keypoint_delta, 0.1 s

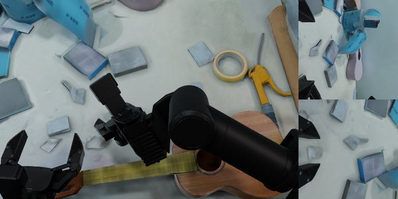R -94 736 293, -38 80 47, 78 0 63, 52. L -209 641 225, 6 29 95, 100 0 -6, 108. Camera 781, 0 91 42, 100 0 0

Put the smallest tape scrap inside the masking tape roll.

R499504503503500503496500497
